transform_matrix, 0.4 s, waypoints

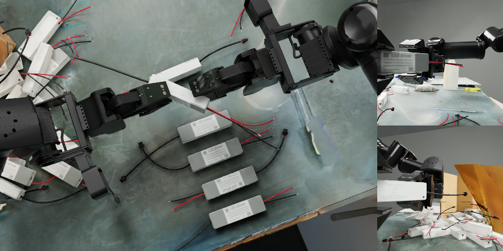R 423 -55 164, 1 100 0, 1 0 -100, 46. L 441 -1 163, -1 -100 0, 0 0 -100, 31. Camera 221 35 975, 19 -7 -98, -35 -94 0
right matrix: 1.000 0.007 0.009 0.423 -0.009 0.004 1.000 -0.055 0.007 -1.000 0.004 0.164; gripper: 0.046
left matrix: -1.000 0.000 -0.010 0.441 0.010 0.002 -1.000 -0.001 0.000 -1.000 -0.002 0.163; gripper: 0.031

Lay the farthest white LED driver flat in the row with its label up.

right matrix: 0.983 0.163 -0.089 0.432 0.104 -0.087 0.991 -0.101 0.153 -0.983 -0.103 0.163; gripper: 0.048
left matrix: -0.985 -0.161 0.055 0.441 -0.067 0.066 -0.996 -0.004 0.156 -0.985 -0.076 0.163; gripper: 0.000
